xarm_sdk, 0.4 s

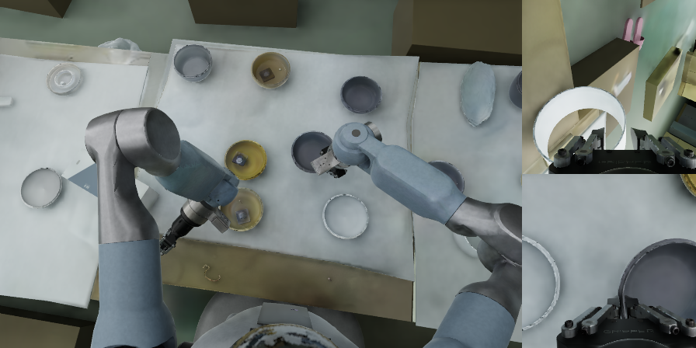R 508 -94 79, 13 10 -99, 80 58 16, 8. L 181 373 141, -63 63 -45, -59 0 81, 32. Camera 142 13 1132, 30 8 -95, 11 -99 -5
right.set_servo_cartesian([507.7, -94.1, 79.3, 170.8, -0.3, 126.0])
right.set_gripper_position(64)
left.set_servo_cartesian([180.8, 372.5, 141.4, 119.1, 21.9, -123.5])
left.set_gripper_position(262)

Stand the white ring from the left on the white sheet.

right.set_servo_cartesian([509.3, -95.3, 80.5, 170.8, 0.0, 126.0])
right.set_gripper_position(0)
left.set_servo_cartesian([174.5, 384.7, 144.7, 116.5, 23.5, -124.1])
left.set_gripper_position(265)
